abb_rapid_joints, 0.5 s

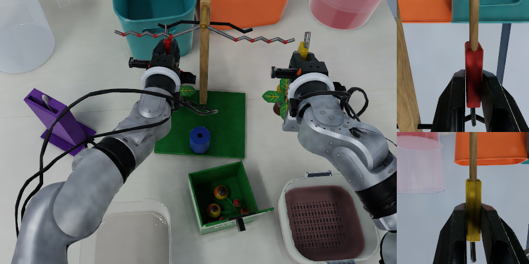R joints -68 -73 39 -1 -79 -30 45, 429 -230 235, 93 -15 -34, 16 99 -1, 12. L joints -106 13 -120 51 46 15 -22, 510 -17 195, 97 -17 -17, 18 98 1, 13. Camera 80 -32 682, 45 -4 -89, -9 -100 0
T_ROB_R: MoveAbsJ [-68.5,-73.5,39.1,-1.2,-79.3,-30.4,44.9], vmax, fine, tool0;
T_ROB_R: g_MoveTo 11.7;
T_ROB_L: MoveAbsJ [-105.5,12.8,-119.6,51.5,45.9,14.8,-22.3], vmax, fine, tool0;
T_ROB_L: g_MoveTo 12.8;

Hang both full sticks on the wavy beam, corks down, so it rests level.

T_ROB_R: g_MoveTo 0.0;
T_ROB_L: MoveAbsJ [-105.2,12.6,-119.6,52.1,45.7,14.4,-22.1], vmax, fine, tool0;
T_ROB_L: g_MoveTo 0.4;
